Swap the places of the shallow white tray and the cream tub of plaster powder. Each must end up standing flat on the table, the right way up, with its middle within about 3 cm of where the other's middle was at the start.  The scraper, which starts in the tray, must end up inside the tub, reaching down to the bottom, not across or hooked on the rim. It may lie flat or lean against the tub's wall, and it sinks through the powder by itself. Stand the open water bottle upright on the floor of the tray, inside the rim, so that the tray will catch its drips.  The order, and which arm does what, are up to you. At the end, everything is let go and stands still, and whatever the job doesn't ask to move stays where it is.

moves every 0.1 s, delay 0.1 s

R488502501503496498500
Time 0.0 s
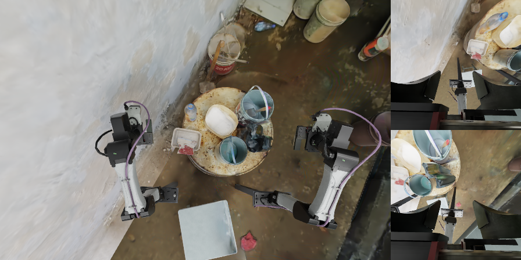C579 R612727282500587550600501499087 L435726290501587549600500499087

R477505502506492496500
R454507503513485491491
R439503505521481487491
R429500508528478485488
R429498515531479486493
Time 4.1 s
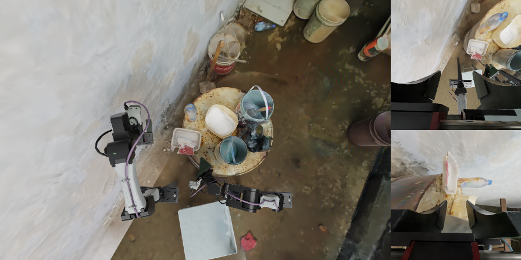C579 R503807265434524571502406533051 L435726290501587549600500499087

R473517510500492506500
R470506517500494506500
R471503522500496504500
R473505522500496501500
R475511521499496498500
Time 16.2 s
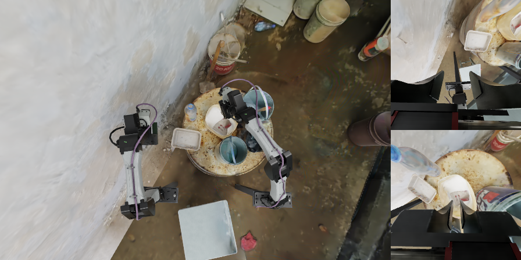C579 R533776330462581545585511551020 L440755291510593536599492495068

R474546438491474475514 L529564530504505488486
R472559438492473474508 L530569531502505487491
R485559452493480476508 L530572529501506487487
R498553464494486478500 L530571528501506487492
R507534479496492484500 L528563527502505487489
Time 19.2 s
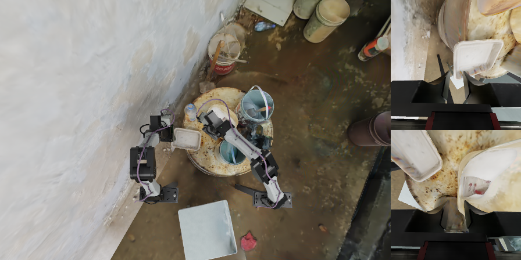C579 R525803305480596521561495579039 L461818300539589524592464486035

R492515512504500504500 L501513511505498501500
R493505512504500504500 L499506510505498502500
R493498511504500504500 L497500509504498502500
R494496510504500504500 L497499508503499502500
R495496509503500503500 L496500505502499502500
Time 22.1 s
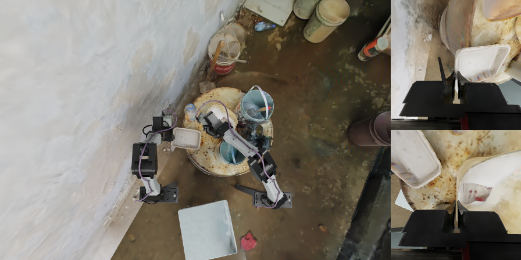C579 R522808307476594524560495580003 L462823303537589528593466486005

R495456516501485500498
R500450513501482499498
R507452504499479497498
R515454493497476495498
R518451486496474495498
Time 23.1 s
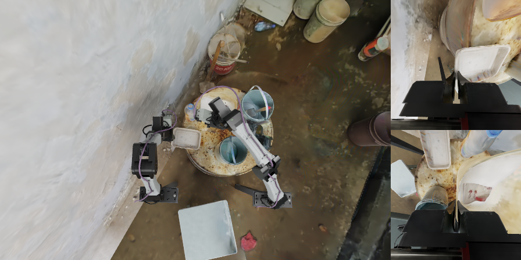C579 R523765310463592515516490598003 L462823303537589528593466486005

R474497440493485494498
R463513433493489495498
R458505436496494498498
R458494446502499502498
R456485457506502506498
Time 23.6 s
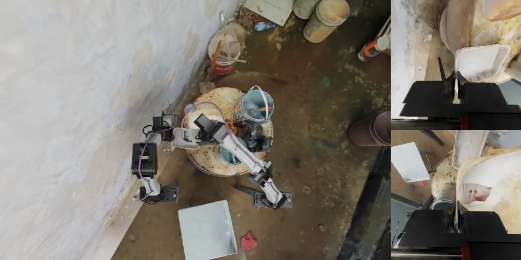C579 R511770287471596497495502600003 L462823303537589528593466486005

R462489458507503507498
R466495456506504506498
R475504453506504505498
R479507454506505506498
R487511456507505506498 L501489500
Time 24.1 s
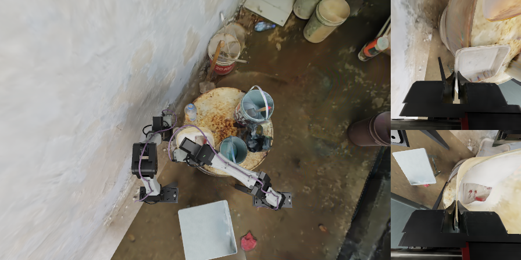C579 R499776264472596496492502600003 L462823303537589528593466486005

R490511459507505508498 L501479499500499500497
R497514463507505509498 L506472493501491500497
R501516465507505509498 L511466488502484500497
R506517467507504509498 L517477480502476500497
R507518469507504509498 L520494474500470501497
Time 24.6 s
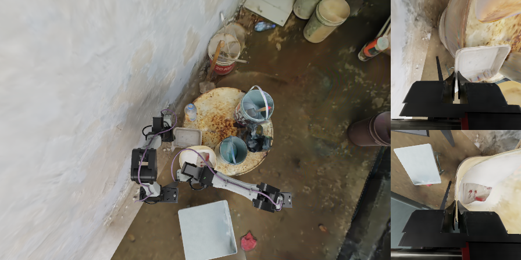C579 R504790243474596496492502600003 L464816300536588531593465494005

R503512477507504509498 L522506479500466501497
R499507484506504509498 L524507489502464502497
R491497496506504510498 L529500505506464502497
R488490504506504509498 L534495516508464502497
R487486507506504508498 L540491525509465501497
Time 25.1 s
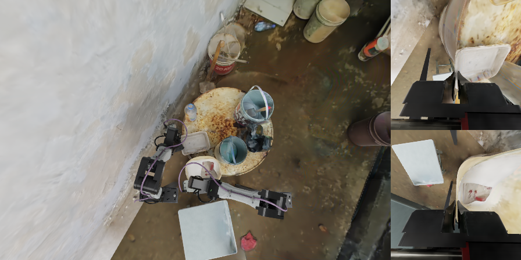C579 R510799232472596497492500600003 L476818288522592533591468526005

R489485507506503507498 L544490529508465501497
R492486506505503505498 L548489538508466501497
R494487505505502504498 L549493537505467502497
R495489504504502503498 L545497532502469504497
R496493502503501502498 L542498529501470505497
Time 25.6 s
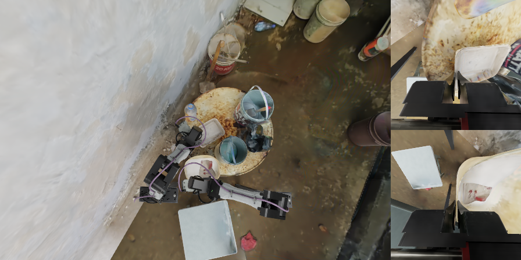C579 R508797233468595501494497600003 L500813298511589544578464551005

R497497501 L534505524501473505497
R498498501 L527512520500476506497
R498499501 L510524511500481507497
R498499501 L500531507500486507497
R498499500 L491532503501490507497
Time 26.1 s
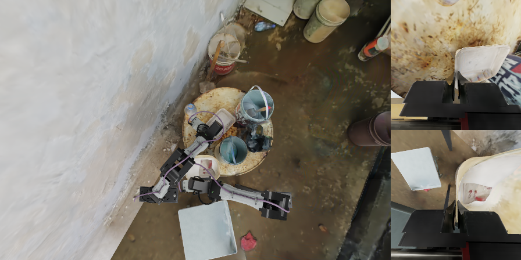C579 R507796233467594504495494600003 L518815307501590544564465569005

R498499500 L491528504503493506497
R498499500 L494517507505496504497
R498499500 L497508509506497503497
R498499500 L497505508505498503496
R498499500 L496505507505498504497
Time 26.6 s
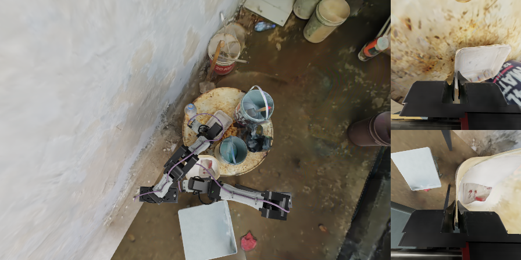C579 R507796233467594504495494600003 L517822306496591542561469573005

R498499500 L496505507505498504497
R498499500 L496505507505498504497
R498499500 L497504506505498503497
L498503504503499502497
L498501502
L498501501
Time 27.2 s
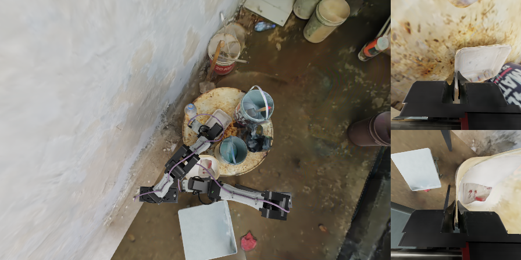C579 R507796233466594504495494600003 L516823307493589545560468573005

hold
hold
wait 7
L499501499500500500531
L499501499500500500531
L499501499500500501523
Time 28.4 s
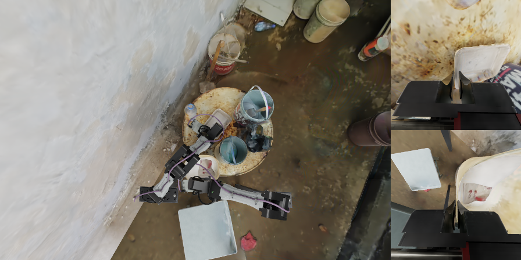C579 R507796233466594504495494600003 L516823308493588546560467573023

L498501498
L498501498
L498501497
L499501497
L497491495
L495480493
L493464490499501500508
L492446489500501500508
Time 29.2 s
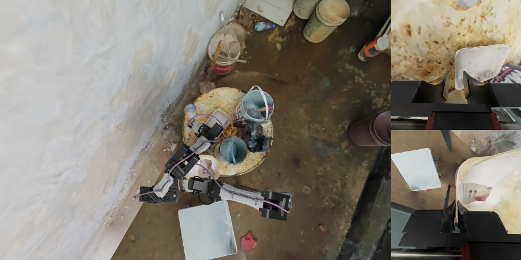C579 R507796233466594504495494600003 L515823307492589546560468573036

L489425499505510500511
L485414507509519502506
R492504506 L478414512511528506508
R484507513 L472418517513534509505
R475510529499502500498 L470426519513538511507
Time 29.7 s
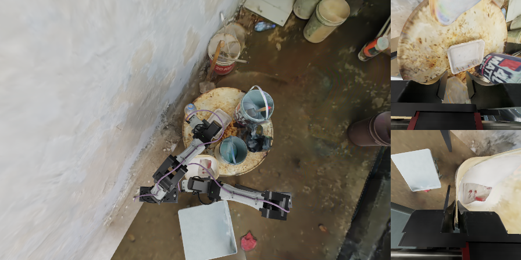C579 R505795234465594504495494600003 L512798309498584555572463559051

R473516541499503498498 L473431518513541512500
R477516555499506497498 L479439518514544511500
R483513560498507495498 L484442520515545510500
R489509559498506494498 L489443525517546508500
R492508556497506494498 L493440529520547506500
